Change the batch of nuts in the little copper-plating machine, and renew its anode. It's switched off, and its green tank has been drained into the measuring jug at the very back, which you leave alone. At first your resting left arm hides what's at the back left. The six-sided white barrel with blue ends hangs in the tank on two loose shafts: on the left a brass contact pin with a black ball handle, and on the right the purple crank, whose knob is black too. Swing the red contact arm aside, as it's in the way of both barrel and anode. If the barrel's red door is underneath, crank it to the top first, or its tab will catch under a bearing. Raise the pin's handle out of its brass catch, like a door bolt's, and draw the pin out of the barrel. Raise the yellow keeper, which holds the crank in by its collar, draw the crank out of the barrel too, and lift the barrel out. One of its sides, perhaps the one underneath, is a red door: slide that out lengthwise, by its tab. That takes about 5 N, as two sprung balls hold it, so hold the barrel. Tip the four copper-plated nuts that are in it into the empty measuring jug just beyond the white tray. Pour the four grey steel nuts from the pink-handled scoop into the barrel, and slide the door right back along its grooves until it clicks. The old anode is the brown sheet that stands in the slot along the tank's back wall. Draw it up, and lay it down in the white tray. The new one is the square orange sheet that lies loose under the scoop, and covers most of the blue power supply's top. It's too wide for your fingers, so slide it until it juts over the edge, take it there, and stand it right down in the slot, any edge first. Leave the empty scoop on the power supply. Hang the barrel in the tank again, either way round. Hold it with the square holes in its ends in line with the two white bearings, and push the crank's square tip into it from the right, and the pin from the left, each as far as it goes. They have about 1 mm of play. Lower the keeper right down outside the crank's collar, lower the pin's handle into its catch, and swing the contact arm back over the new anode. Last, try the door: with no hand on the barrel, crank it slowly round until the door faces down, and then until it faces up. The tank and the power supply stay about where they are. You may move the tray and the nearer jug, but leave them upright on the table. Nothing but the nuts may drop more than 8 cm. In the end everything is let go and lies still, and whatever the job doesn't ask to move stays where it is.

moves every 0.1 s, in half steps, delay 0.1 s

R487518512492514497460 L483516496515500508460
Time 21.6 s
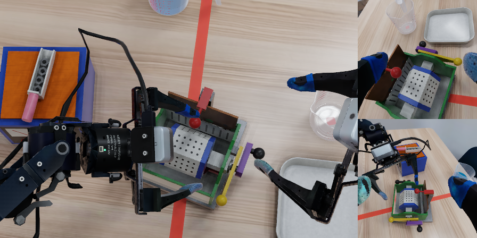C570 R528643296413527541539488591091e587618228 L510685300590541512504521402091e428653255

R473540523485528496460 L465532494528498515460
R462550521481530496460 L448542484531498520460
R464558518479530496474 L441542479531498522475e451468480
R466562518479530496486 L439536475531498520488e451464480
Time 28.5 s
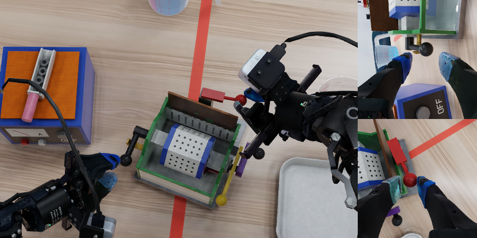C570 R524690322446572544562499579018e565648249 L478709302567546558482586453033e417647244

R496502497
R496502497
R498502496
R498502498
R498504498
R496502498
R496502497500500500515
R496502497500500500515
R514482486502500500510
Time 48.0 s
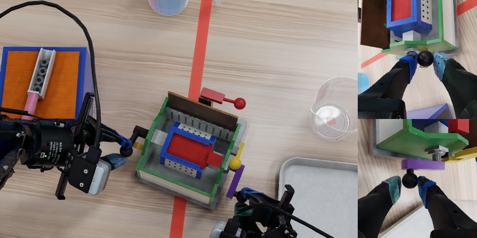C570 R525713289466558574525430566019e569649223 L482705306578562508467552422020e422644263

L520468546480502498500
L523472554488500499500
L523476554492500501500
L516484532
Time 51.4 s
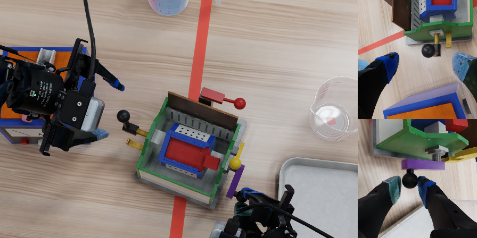C570 R525713289466558574525430566019e569649223 L482692317570571509470541414065e422637272

L562504460501492524500
L544506477500496518500
L553504475499500512500
L545518476498496518500
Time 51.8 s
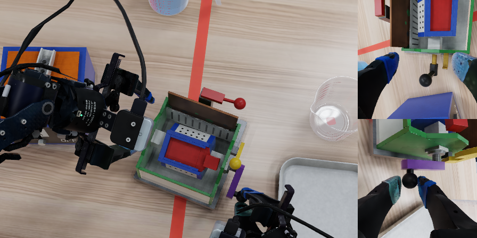C570 R525713289466558574525430566019e569649223 L489694313555582515468537413065e422637272

L549516472498500514500e531508522
L536510480497502508500e523500521
L524506485499502510500
L521504491499498510500
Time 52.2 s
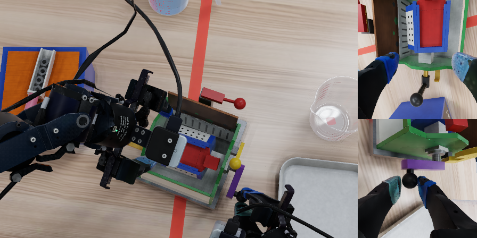C570 R525713289466558574525430566019e569649223 L495698309546587514466533412065e427639275

L524506485497500508500
L520508485497500506500
L518508486497500506500
L516508486497500506500
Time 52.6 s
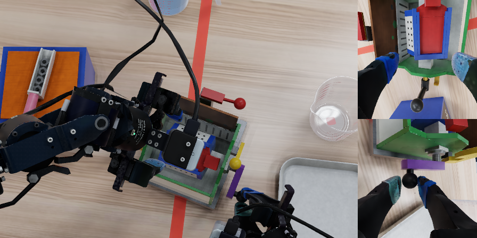C570 R525713289466558574525430566019e569649223 L498699307541590514465530411065e431640276

L516508486497500506500
L513508488
L511504491
L505502495
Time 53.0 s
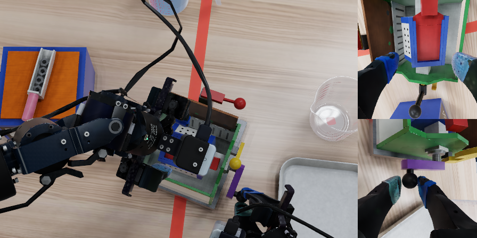C570 R525713289466558574525430566019e569649223 L500700306538591514464528411065e433641277

L503502496
L502502496
L502502496
L502502496
L502500496
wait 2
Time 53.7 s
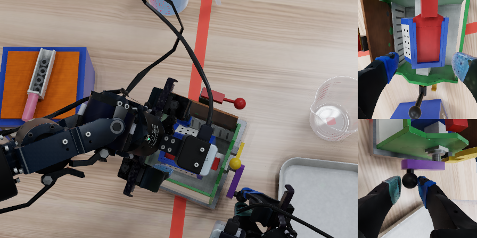C570 R525713289466558574525430566019e569649223 L500700306538592513464528411065e433641276

hold
L500510498508500487500
L498522496515500472500
L489536491508500485500
L489536495
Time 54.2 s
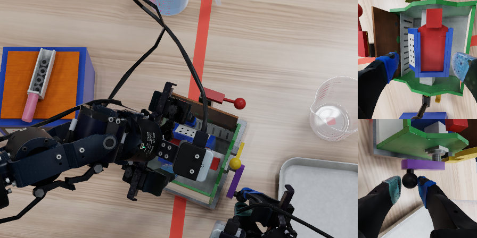C570 R525713289466558574525430566019e569649223 L501703305549585519468538413065e431643274

L504522502500498500500
L512514503e511518491
L508510499e509516489
L503508496500500498466
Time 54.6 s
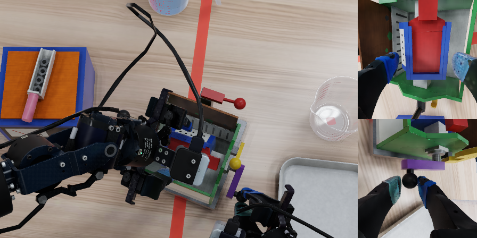C570 R525713289466558574525430566019e569649223 L502706306549585520469538413065e432645273

L500504496500500498466
L498502498500500500480
L498502498500500500482
L498502498500500500482
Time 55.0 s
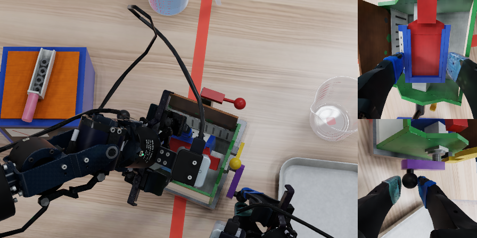C570 R525713289466558574525430566019e569649223 L503706306550585520469538413049e432645272

L498502498500500500482
L500496502495500511490
L504492503488500522490
L505490505487502526490
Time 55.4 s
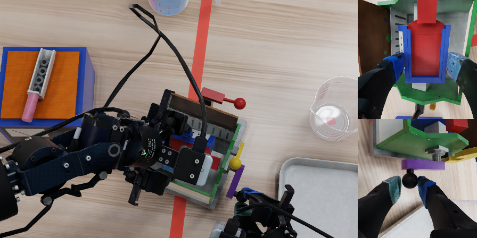C570 R525713289466558574525430566019e569649223 L503706306544588517467533411049e434646273

L507488507489502526490
L507492505496502515490
L503494506e508488515
L500496504e499490510
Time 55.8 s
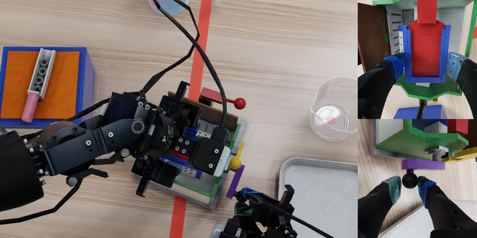C570 R525713289466558574525430566019e569649223 L503705306533594512463525411049e439645277

hold
hold
hold
R508498497
R515496494
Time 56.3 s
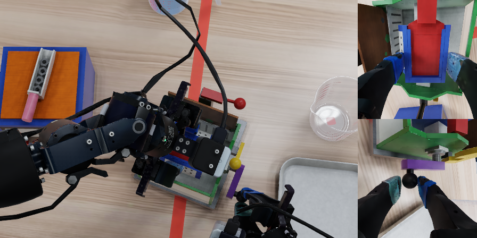C570 R525713289466558574525429566019e569648223 L503705306533594512463525410049e439644278

R515498494
R521502493
R523502491
R523504491
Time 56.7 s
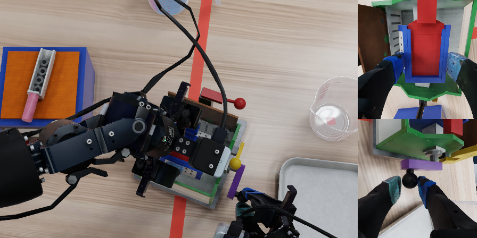C570 R525711288463556574525429566019e570647223 L503705306533594512463524410049e439644278

R523504489
R527504489498504496500
R525506489498504496500
R519506492498504496500
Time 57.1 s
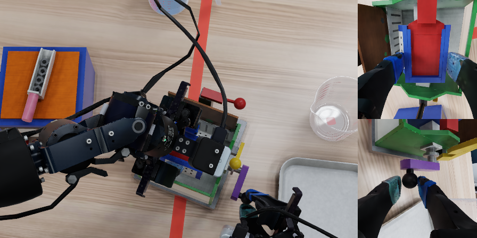C570 R527711287463555575525429565019e571646222 L503705306533594512463524410049e439644278

R515506492
R515508494
R515508494
R515508494
R513506494
